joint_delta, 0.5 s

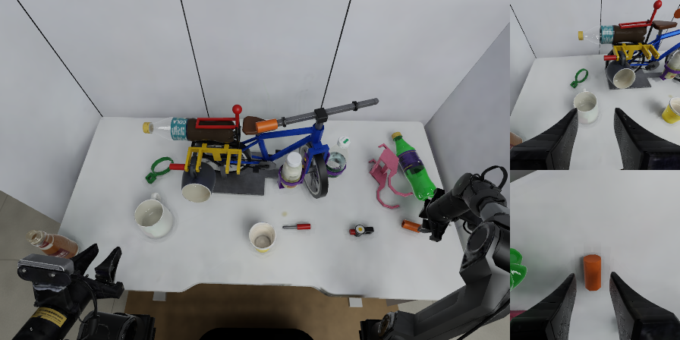R joints -29 107 -62 1 49 78, 284 -465 58, 0 2 -100, -95 33 0, 37. L joints -8 9 -34 1 58 -1, 128 292 292, 86 -11 -49, -12 -99 1, 40. Camera 1 -6 850, 49 2 -87, 3 -100 -1

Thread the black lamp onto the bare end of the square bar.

R502490495492510505501 L500500500500500500499
